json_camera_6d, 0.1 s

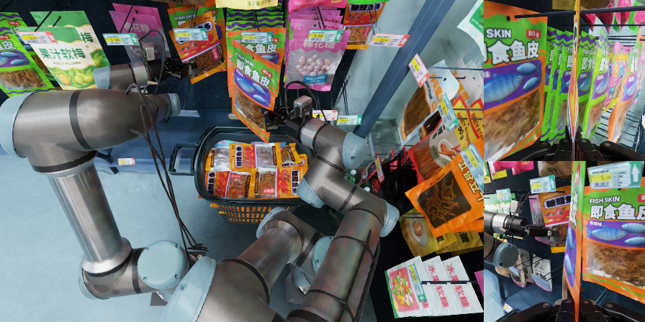R 71 -155 810, -61 -44 65, 78 -49 40, 3. L -174 -343 951, 83 -31 46, 54 63 -55, 3. Camera 1172, 0 -55 -84
{"right": {"position": [0.071, -0.155, 0.810], "rotation": [-0.145, -0.752, -0.643, 0.775, -0.490, 0.398], "gripper": 0.003}, "left": {"position": [-0.174, -0.343, 0.951], "rotation": [0.116, -0.707, -0.697, 0.541, 0.634, -0.553], "gripper": 0.003}}

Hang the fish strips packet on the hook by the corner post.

{"right": {"position": [0.071, -0.155, 0.810], "rotation": [-0.145, -0.752, -0.643, 0.776, -0.490, 0.398], "gripper": 0.000}, "left": {"position": [-0.174, -0.317, 0.931], "rotation": [0.116, -0.706, -0.699, 0.539, 0.636, -0.553], "gripper": 0.000}}
